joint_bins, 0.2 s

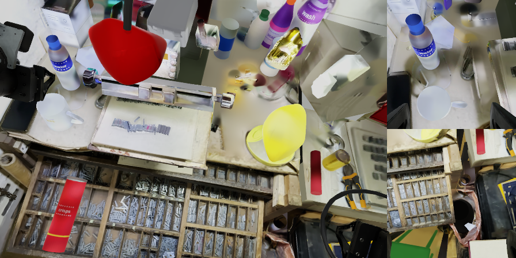R joints -14 77 98 -84 -7 -12, 276 -278 314, 47 1 -88, 0 -100 -1, 98. L joints 32 95 91 -41 20 19, 420 419 270, 75 6 -66, 7 -100 -1, 69. Camera 143 50 732, 50 2 -87, 26 -96 13

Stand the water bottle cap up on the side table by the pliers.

128 128 128 128 128 128 255 133 142 130 151 135 126 177
